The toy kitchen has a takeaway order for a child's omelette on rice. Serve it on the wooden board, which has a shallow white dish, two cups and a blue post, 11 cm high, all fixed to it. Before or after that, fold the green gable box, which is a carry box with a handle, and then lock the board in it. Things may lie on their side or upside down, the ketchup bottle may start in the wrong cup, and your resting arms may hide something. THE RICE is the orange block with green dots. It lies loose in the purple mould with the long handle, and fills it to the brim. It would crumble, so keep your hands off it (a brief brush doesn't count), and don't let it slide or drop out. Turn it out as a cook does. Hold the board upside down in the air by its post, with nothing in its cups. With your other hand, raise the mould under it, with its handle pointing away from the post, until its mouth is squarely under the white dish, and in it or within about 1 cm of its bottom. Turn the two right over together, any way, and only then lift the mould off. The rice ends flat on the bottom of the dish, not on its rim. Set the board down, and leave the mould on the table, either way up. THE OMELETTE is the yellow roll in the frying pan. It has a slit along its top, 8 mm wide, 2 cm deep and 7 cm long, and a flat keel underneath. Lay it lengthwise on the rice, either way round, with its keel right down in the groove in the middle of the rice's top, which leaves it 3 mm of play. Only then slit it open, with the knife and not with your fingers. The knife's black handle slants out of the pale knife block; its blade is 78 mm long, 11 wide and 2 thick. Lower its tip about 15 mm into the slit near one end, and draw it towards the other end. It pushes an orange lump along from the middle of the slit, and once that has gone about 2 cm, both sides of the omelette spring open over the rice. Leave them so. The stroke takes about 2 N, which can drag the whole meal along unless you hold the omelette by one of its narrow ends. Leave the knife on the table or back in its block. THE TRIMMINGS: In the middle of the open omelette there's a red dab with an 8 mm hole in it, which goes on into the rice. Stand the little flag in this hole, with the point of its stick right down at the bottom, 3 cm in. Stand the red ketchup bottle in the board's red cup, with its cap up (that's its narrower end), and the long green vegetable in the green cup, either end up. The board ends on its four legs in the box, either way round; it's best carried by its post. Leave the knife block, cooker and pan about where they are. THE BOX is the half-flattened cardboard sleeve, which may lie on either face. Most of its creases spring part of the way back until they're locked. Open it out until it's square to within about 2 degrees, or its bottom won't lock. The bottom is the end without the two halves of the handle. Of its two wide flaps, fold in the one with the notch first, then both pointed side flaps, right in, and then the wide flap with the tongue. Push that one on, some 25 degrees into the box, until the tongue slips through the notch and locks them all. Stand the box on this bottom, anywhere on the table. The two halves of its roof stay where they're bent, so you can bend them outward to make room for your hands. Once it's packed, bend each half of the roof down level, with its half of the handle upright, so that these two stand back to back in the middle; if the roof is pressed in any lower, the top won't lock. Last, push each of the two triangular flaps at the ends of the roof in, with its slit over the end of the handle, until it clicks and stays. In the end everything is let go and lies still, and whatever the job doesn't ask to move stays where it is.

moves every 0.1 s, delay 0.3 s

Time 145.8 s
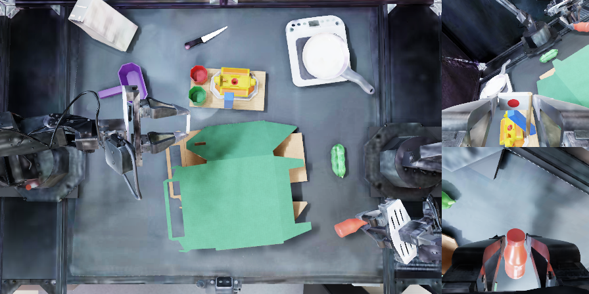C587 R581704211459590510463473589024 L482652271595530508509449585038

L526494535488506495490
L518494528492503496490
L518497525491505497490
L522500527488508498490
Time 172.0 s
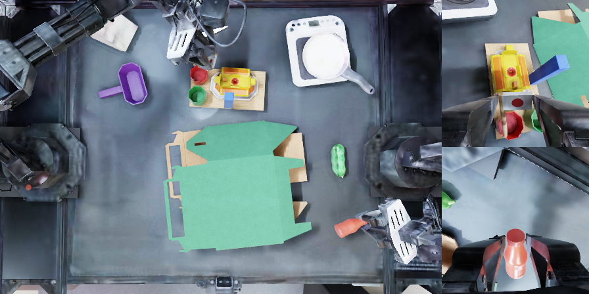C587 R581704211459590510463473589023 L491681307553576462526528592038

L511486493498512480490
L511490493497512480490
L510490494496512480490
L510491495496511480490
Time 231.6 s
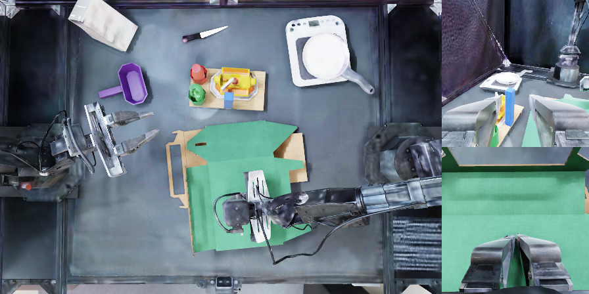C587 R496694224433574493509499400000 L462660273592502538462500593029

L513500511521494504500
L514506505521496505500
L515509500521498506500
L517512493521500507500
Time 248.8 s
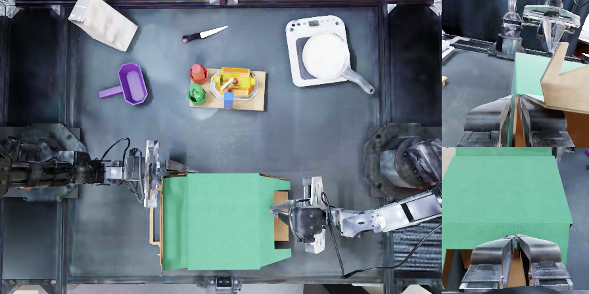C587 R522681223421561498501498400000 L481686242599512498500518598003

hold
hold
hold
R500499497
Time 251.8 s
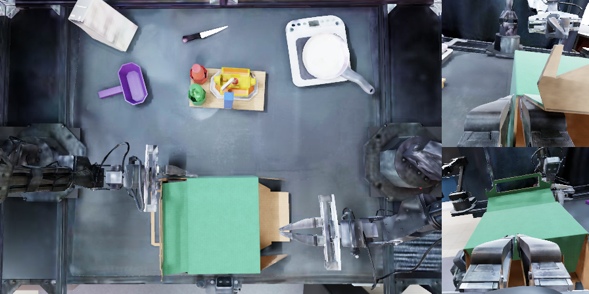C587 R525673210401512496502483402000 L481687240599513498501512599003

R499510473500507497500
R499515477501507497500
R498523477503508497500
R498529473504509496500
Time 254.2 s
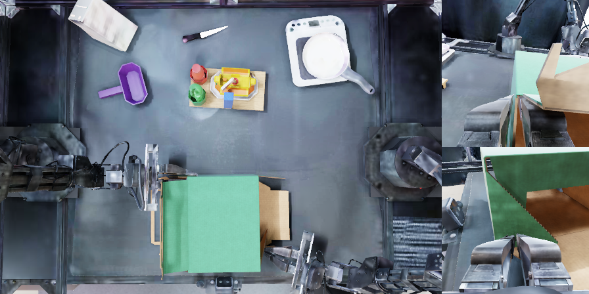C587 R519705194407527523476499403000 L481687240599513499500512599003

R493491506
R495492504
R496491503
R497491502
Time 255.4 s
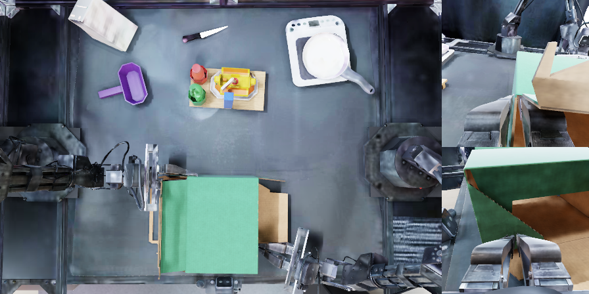C587 R515703197407526525474497404000 L481687240599512498500512599003

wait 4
R514494499499499500500
R528489500
R530491500499498500500
R527481504496495494500
R523468511493494489500
R519467517492492484500
R516476520492492481500
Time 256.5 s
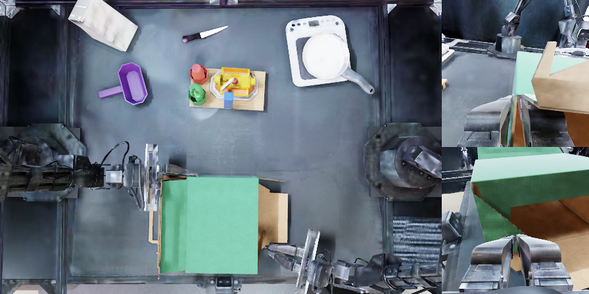C587 R523697196406527522476495403000 L481687240599512498500512599003

R511485523492490481500
R509489524492489482500
R508493524492486484500
R507495525492484486500
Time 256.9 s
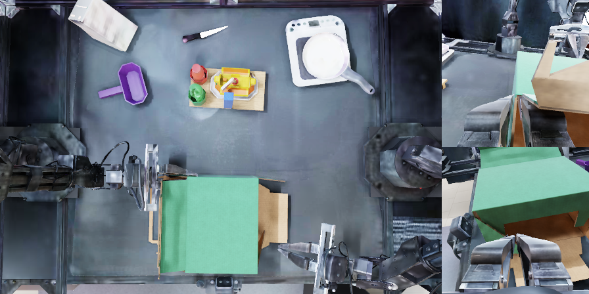C587 R527684202411546508485488402000 L481687240599512498500512599003

R506499525492483491500
R504501525492483495500
R503505524493484500500
R502506524493485503500
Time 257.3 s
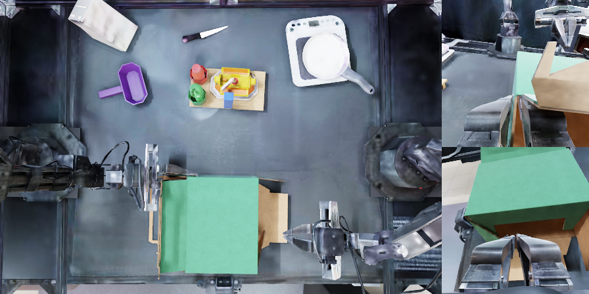C587 R528678211419557488501481402000 L481687240599512498500512599003

R504512519496486504500
R502512514498491505500
R500511514495493508500
R498512520494495511500
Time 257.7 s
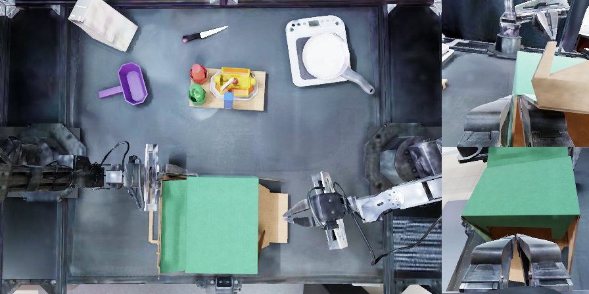C587 R528677220420553472517477404000 L481687240599512498500512599003

R497515525495496513500
R497519525497499514500
R497522525498501515500
R496528526500504515500
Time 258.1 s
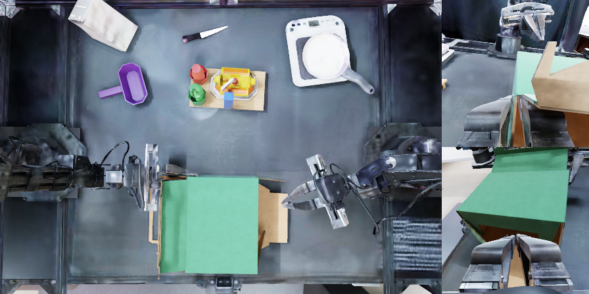C587 R527678228416540463532482407000 L481687240599512498500512599003

R497532528502507514500
R497538524502508508500
R499542520502508503500
R501543515502507499500
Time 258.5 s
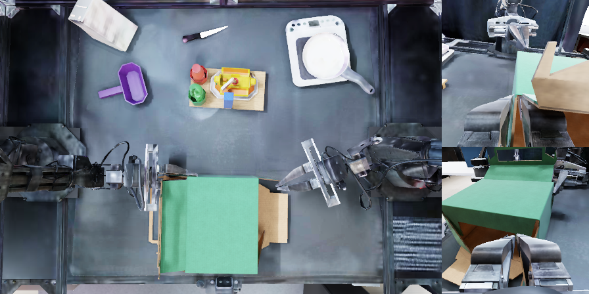C587 R525684235410525465535493406000 L481687240599512498500512599003

R502538505501505496500
R501532497499503495500
R499521484498501496500
R498511476
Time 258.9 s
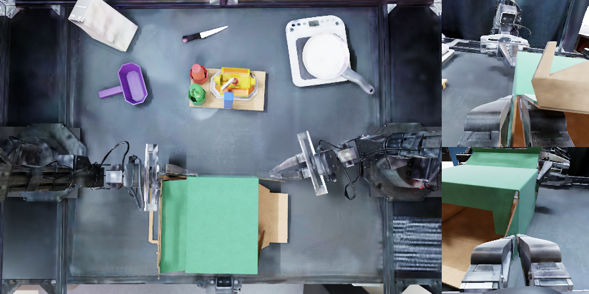C587 R524698242406522474527501404000 L481687240599512498500512599003

R493505473
R489504474
R483504480
R479505484
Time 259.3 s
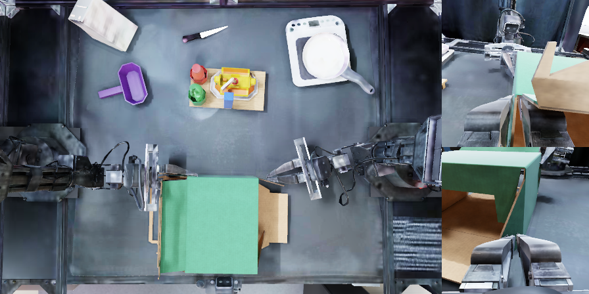C587 R522702238406525475526500403000 L481687240599512498500512599003

R486504491
R494504494
R514500495
R529496495498501501500
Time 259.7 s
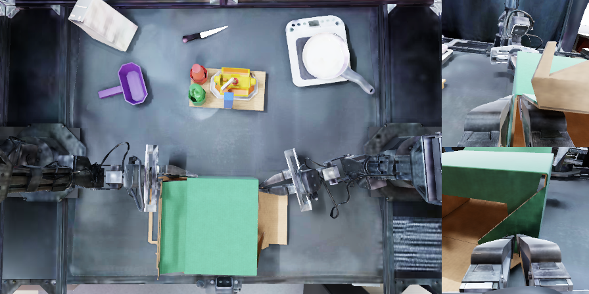C587 R516702231407525475526500403000 L481687240599512498501512599003

R533495495
R531495488497503499500
R529496481496506497500
R530502475496508495500
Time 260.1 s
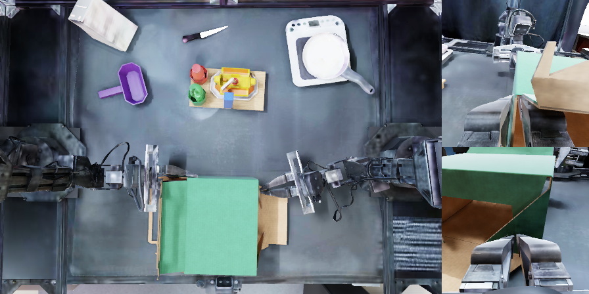C587 R521700230406523475526499403000 L481687240599512498501512599003

R531510479497509494500
R531517488498511492500
R530519495499511492500
R524518500501509494500
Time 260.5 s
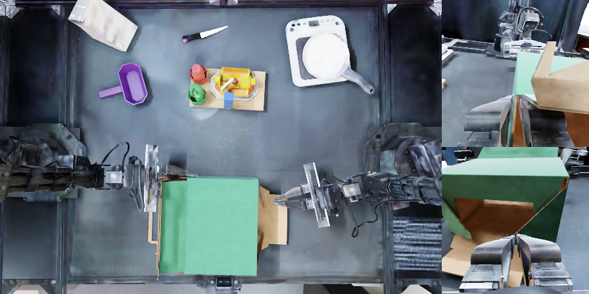C587 R528699223405525480520494402000 L481687240599512498501512599003

R519519505504507495500
R515519508505506495500
R513519507505505495500
R511516505504504496500
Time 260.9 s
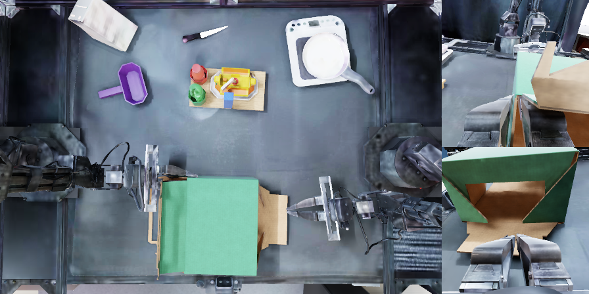C587 R536703219406532489508491401000 L481687240599512498501512599003

R508513504503503498500
R507512504503503498500
R507511504504502498500
R507510503504502498500
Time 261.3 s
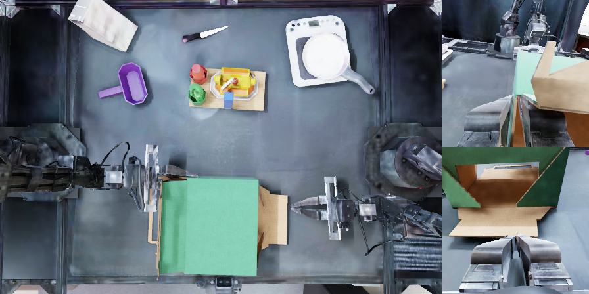C587 R539708220407537495503494400000 L481687240599512498501512599003

R507510503504502499500
R505507503503501500500
R504505503
R502502505
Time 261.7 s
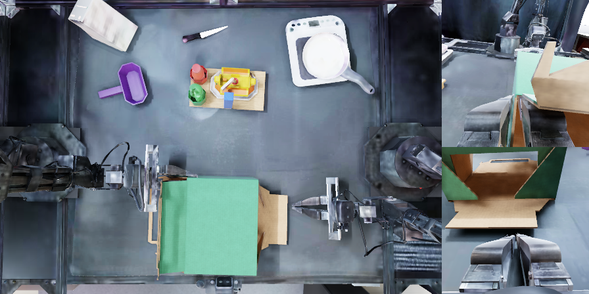C587 R540711220408539498500495400000 L481687240599512498501512599003

R502502504
R503502504
R502502504
R502502504
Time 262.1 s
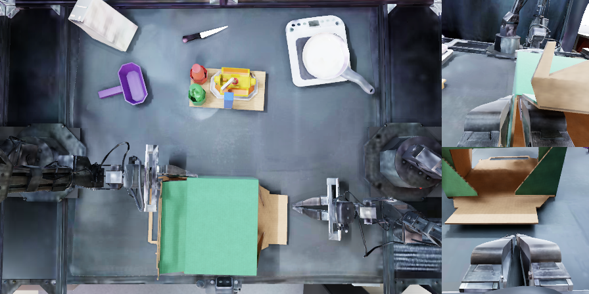C587 R541711220408539498500496400000 L481687240599512498501512599003

R502501503
R502501502
R502501501
hold
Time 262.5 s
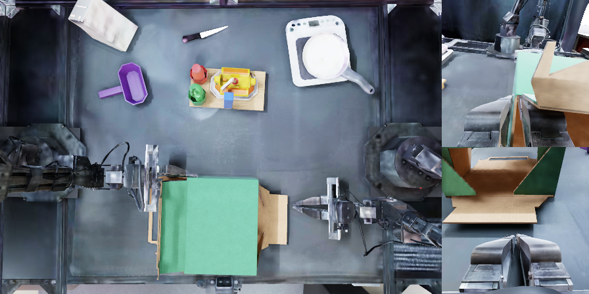C587 R541712220408538499500497400000 L481687240599512498501512599003

hold
hold
R501500502
hold
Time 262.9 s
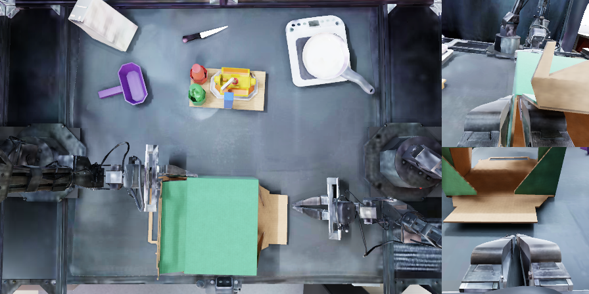C587 R541712220408538499500497400000 L481687240599512498501512599003

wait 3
R498500496500502499500
R497500492500504499500
R492500493499503500500
R487501492
R484501495
R482502498
R483502499
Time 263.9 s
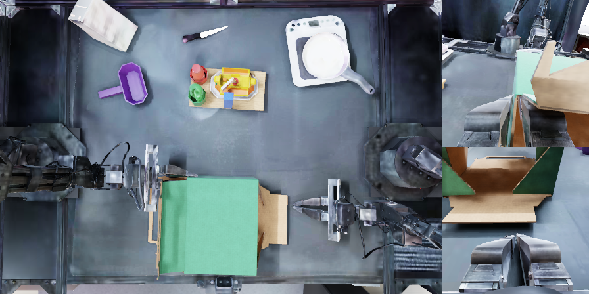C587 R541712220408539502497498400000 L481687240599512498501512599003

R485502499
R488502499
R490502499
R491502499
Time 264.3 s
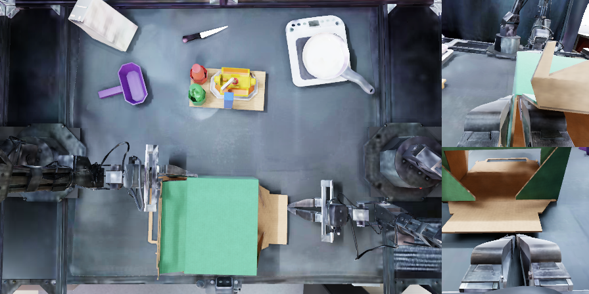C587 R536712219408538501498497400000 L481687240599512498501512599003

R493503500
R494502499
R494502499
R491493499
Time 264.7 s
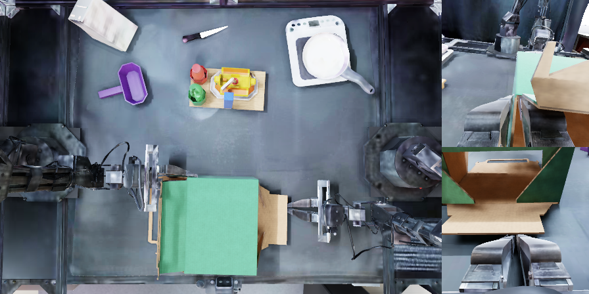C587 R535712219407538501498497400000 L481687240599512498501512599003

R487485500500501501500
R482478501499502503500
R478474500499502505500
R474475498498501505500
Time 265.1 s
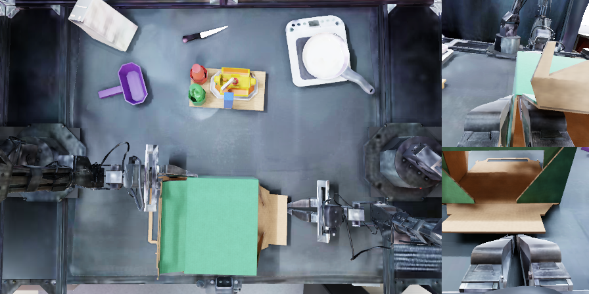C587 R534711219408539501498499400000 L481687240599512498501512599003

R472476498498501505500
R470478498498501505500
R468477498498501506500
R467480498499500506500
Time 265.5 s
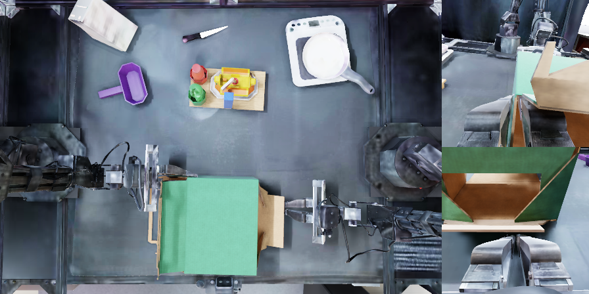C587 R529706220407537502497499400000 L481687240599512498501512599003

R466481498499500506500
R465485499499500507500
R464489499499500507500
R465494499499500506500
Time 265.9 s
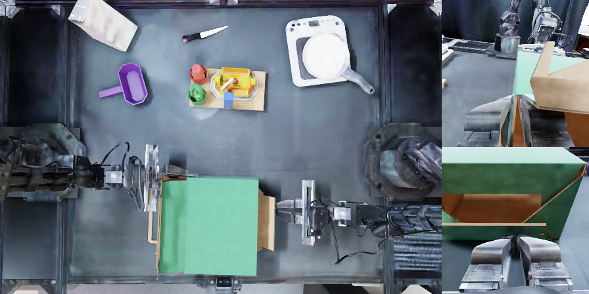C587 R520701220406534502497499400000 L481687240599512498501512599003

R465498499499501506500
R473497500499501505500
R482495500499501504500
R488493500499501503500
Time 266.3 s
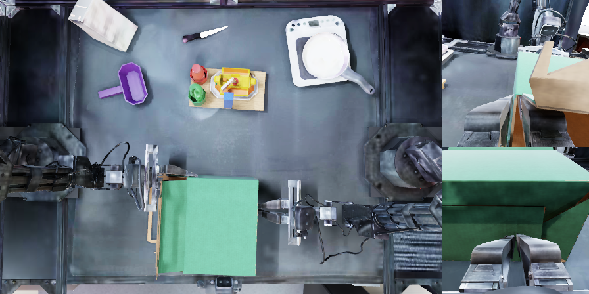C587 R512701220405531502498499400000 L481687240599512498501512599003

R489492499498501503500
R504493499498501503500
R519493498498501503500
R525495499
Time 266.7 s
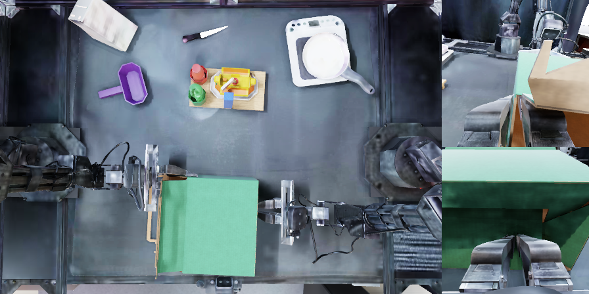C587 R509702220404530502498499400000 L481687240599512498500512599003

R528482496500499505500
R528470497500499508500
R525455497500498512500
R522446496500497514500
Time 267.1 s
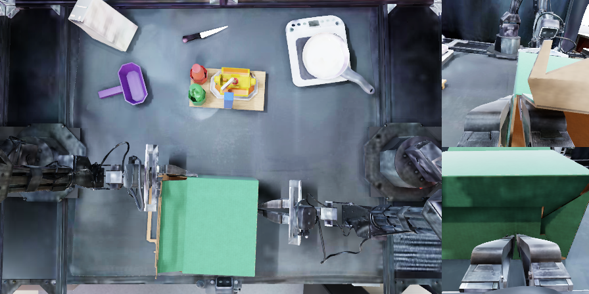C587 R516700220404527503496498400000 L481687240599512498500512599003

R519442498500498516500
R518442498500498516500
R512462498500499511500
R506482499500499505500
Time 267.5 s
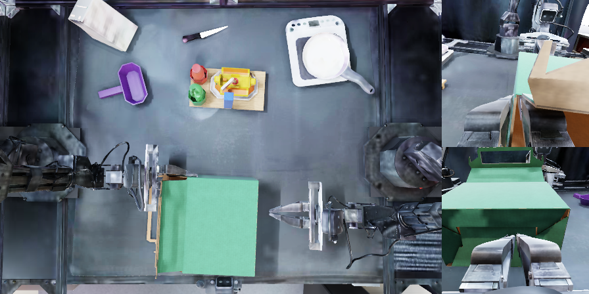C587 R523686219401514501498497400000 L481687240599512498500512599003

R503495499
R502498499
hold
hold
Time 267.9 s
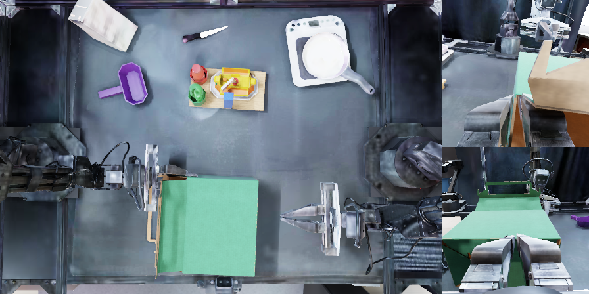C587 R526674219400503500500497400000 L481687240599512498500512599003

R501499498
hold
hold
hold
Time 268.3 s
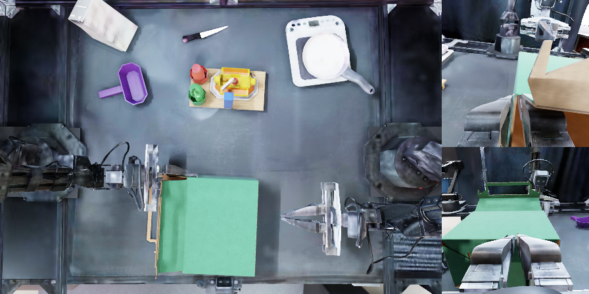C587 R526674219400503500500497400000 L481687240599512498500512599003

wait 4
L499489500
L499479500
L500465500498500499498
L502455501497501498498
L505456502497501502498
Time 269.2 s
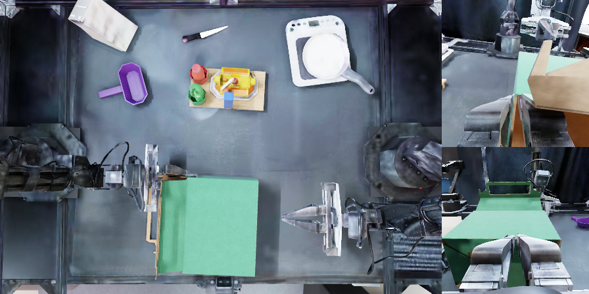C587 R527674219400503500500497400000 L481685240599514498500512599003

L509460503496501506498
L511468503497502511498
L512472503498502514499
L512476504499502517498
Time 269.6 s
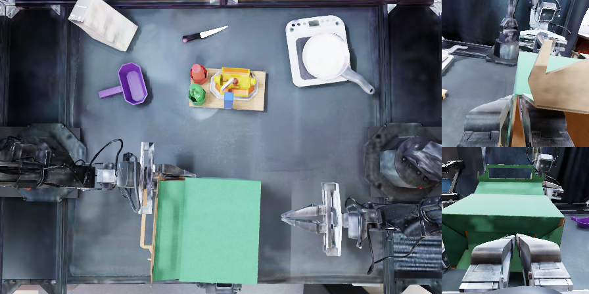C587 R527674219400503500500497400000 L482673240598518497500516599003

L512477503499502518498
L512479503500501519498
L512482503500501519499
L512483503501501519499
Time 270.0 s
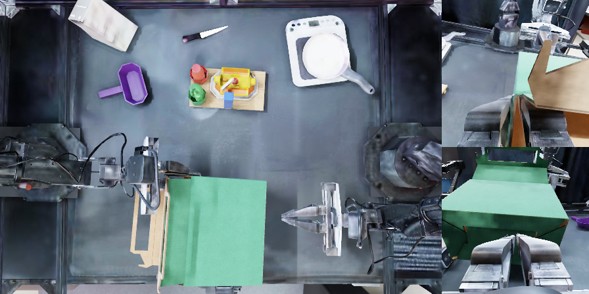C587 R527674219400503500500497400000 L484668241593537494499518598003

L512486503502501520498
L512488504502501521498
L511490503502501521499
L511490504502501520498
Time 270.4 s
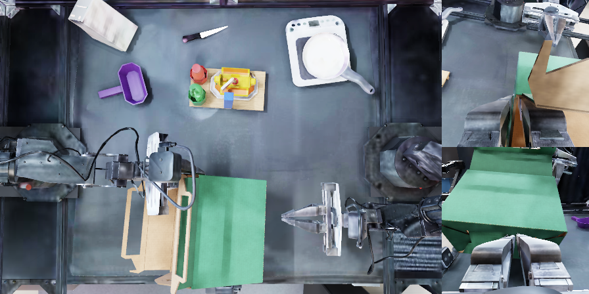C587 R527674219400503500500497400000 L487664242580560493496517598002

L511491504503501520499
L511492504503500520499
L510493503503500520498
L510494503503500520498
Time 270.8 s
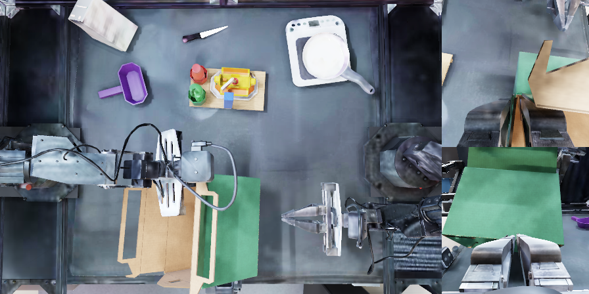C587 R527674219400503500500497400000 L490663243557582493493513599002

L510494503503500520498
L509496504503499520499
L509497504503499520499
L508499503503499520499
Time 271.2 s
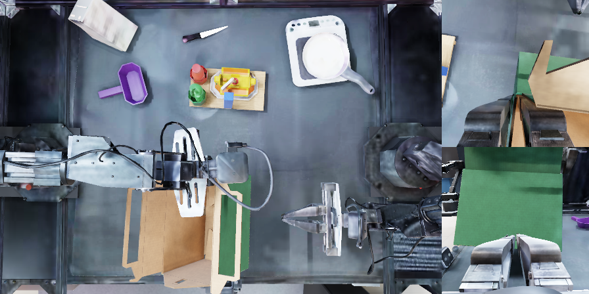C587 R527674219400503500500497400000 L491663244536593496492508599002

L508501503503499520499
L507508503504498519498
L506513503504498519499
L504508501503499512499
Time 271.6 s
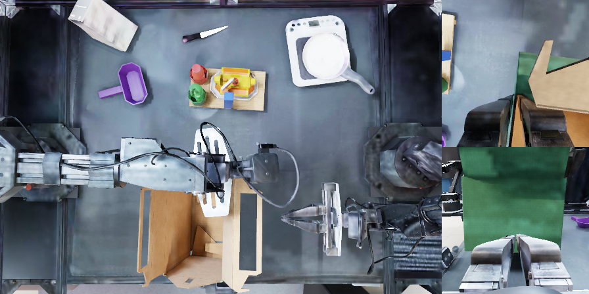C587 R527674219400503500500497400000 L494666245505600499490501599002

L503507500501499505499
L504506499
L504507500
L502507499
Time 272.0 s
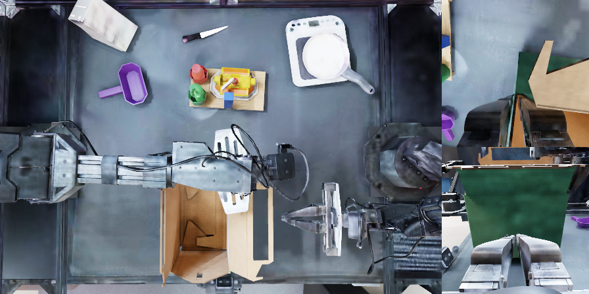C587 R527674219400503500500497400000 L494672246486599502488496599002

L502505499
L501502499
L501501499
L501502499
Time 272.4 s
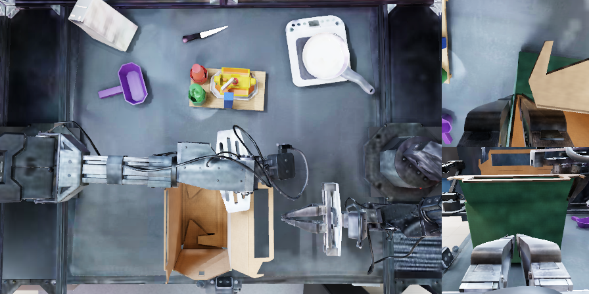C587 R527674219400503500500497400000 L495675246486599502488496599002

L502501499
L502500499
L501499499
hold
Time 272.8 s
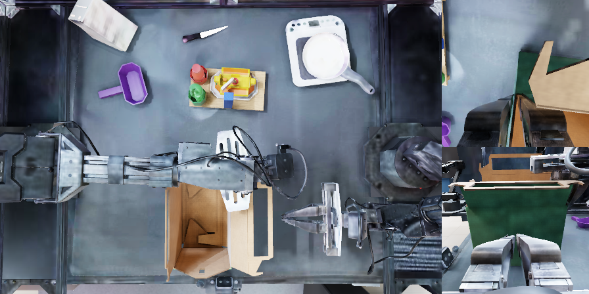C587 R527674219400503500500497400000 L495677246486599502488496599002

L501497499
L501497499500500499529
L501498499500500499529
L501497499500500499520
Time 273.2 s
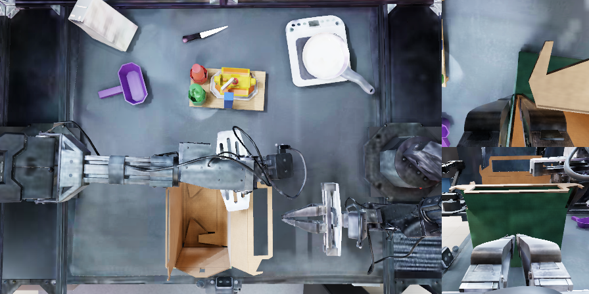C587 R527674219400503500500497400000 L495678246486599502488496599002

L501496499
L501497499
L501497499
L501497500
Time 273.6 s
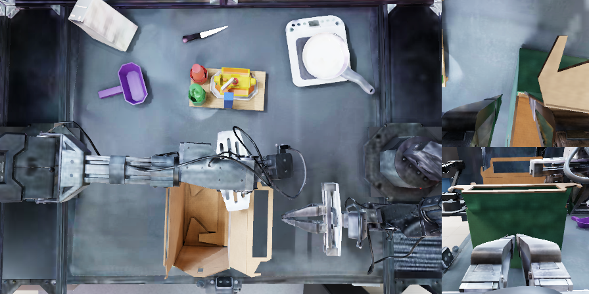C587 R527674219400503500500497400000 L495679246486599502488496599029

L501497500
L500497500
L500498500
L500498500
L500497500
L500497500
L500497500
L500497500
L500498500
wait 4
